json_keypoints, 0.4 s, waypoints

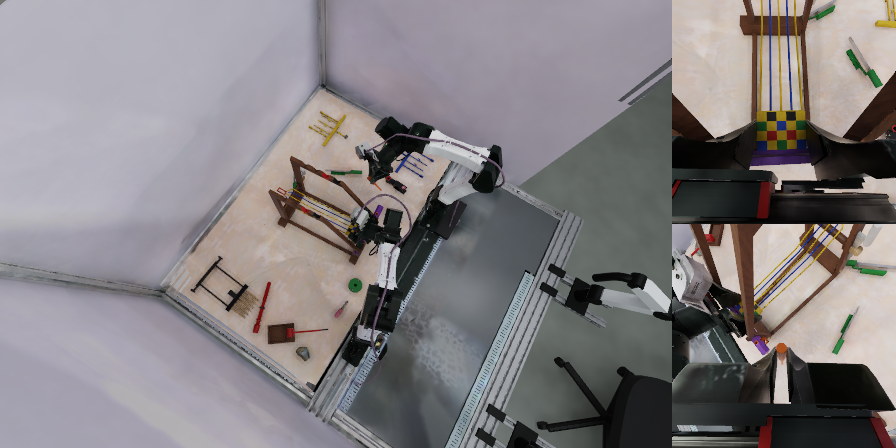R 277 -180 227, 32 70 -63, 77 -58 -25, 13. L 240 -17 116, 85 2 -52, 4 -100 2, 72. Camera 128 300 1298, 15 -24 -96, -84 -54 1
{"right": {"points": [238.3, -264.4, 302.6, 264.0, -170.3, 230.8, 289.8, -189.7, 222.4]}, "left": {"points": [138.0, -19.8, 178.6, 242.1, -63.2, 117.0, 238.4, 28.8, 114.7]}}

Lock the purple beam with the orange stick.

{"right": {"points": [188.5, -257.2, 297.6, 215.0, -147.3, 255.8, 233.7, -154.2, 254.4]}, "left": {"points": [138.0, -19.7, 178.5, 241.2, -42.7, 116.4, 239.2, 8.4, 115.1]}}
